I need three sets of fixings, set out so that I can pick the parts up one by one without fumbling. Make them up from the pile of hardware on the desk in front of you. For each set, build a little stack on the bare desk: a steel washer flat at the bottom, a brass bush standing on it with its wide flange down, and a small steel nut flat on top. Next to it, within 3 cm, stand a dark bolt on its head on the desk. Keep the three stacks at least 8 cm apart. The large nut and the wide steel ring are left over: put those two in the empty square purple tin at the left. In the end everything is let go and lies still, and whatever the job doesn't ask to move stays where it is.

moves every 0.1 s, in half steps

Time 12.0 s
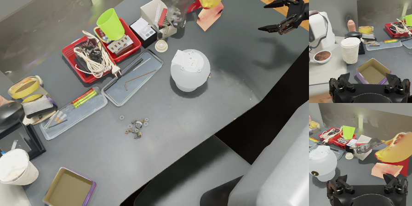C568 R585690401424558529533497594090e656673293 L437691235467559574591500541090e546668170

L504500510500506500460
L509500520501510501460
L527500555503528500460e467472462
L544500586504544499469e442460448
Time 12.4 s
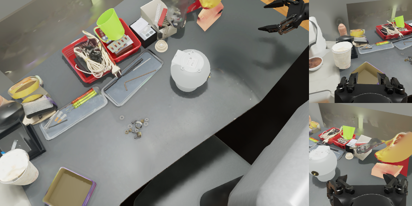C568 R585690401424558529533497594090e656673293 L441690243477557579596501527044e541665166

L556506603499556499481
L560508610496560499491
L559502614492560500500e360448468
L559502614489560500500e337430474
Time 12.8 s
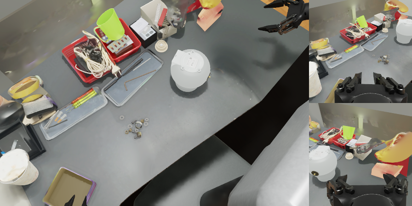C568 R585690401424558529533497594090e656673293 L453690266511560579599501486030e517657160

L562506611482560504500
L559508611480558506500
L559504611477558511500e318434571
L557504610475556514500e337464611
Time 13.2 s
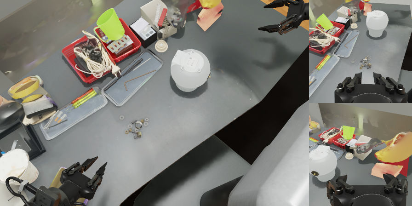C568 R585690401424558529533497594090e656673293 L465692288536572559585500448030e483646170

L556514611473554519500e369510652
L559524623475556523500e391534687
L560552627476554527500
L556580620478550528500
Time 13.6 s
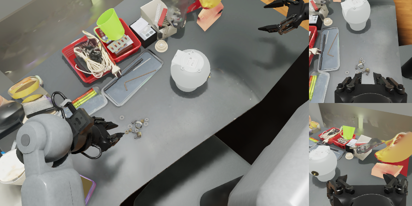C568 R585690401424558529533497594090e656673293 L474698309539585534563501423030e464651200

L552596596480540526500
L540596579483532523500e481496627
L520600542490518513500e489490571
L506600517494508506500
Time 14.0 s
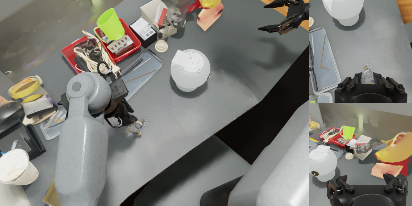C568 R585690401424558529533497594090e656673293 L483720326531594516543501410030e461653226

L497596494
L504586499
L501556496e497496503
L503532497e489484503
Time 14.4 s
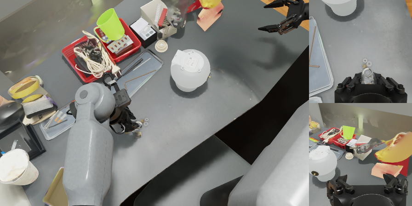C568 R585690401424558529533497594090e656673293 L484733326532594515543500410030e463655227

L493510499
L494504497
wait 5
L501500499
L501504499500496500500
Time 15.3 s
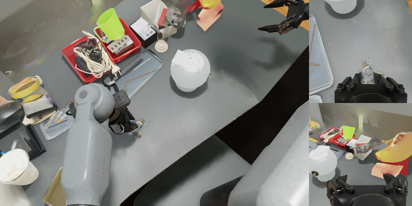C568 R585690401424558529533497594090e656673293 L483735326531594515543500410030e461654227

L501508499500494500500e491488494
L503514497e491488497
L499516496500496503500
L500512497
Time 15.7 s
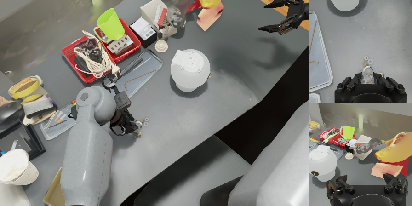C568 R585690401424558529533497594090e656673293 L483737325530594516546500411030e461652227

L503508497
hold
Le494494503
Le494494503
